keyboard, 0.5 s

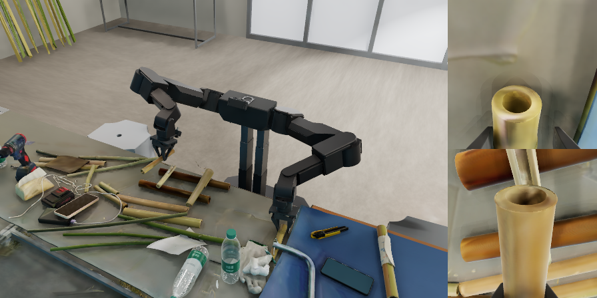R -263 918 1278, -11 98 -16, 83 0 -56, 21. L 226 1035 972, 2 98 -21, 92 -10 -37, 36. Base. Camera 1059, 0 56 83, 100 0 0

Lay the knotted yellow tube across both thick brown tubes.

R> d53 f42 s14 q10 x19 L> a1 f5 w2 i1 x30
